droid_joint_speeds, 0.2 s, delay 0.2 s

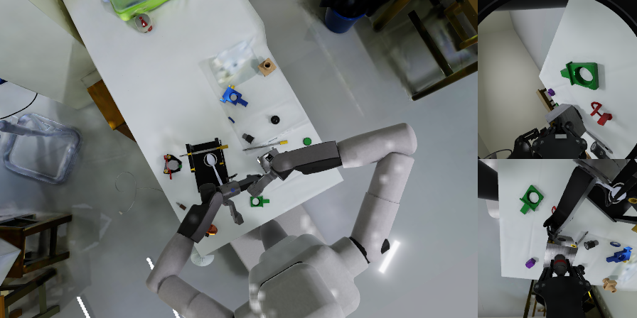R joints 102 50 -118 -122 22 55 55, 324 -169 125, 8 -5 -100, 98 20 7, 30. L joints -54 31 90 -86 82 -35 20, 295 -117 76, -20 -87 -45, 52 29 -80, 0. Camera 352 -34 1318, 5 -2 -100, -55 -84 -1

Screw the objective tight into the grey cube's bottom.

[0.22, -0.10, -0.21, 0.03, 0.59, 0.03, -0.48, 1.00, 0.00, 0.00, 0.00, 0.00, 0.00, 0.02, 0.01, 1.00]
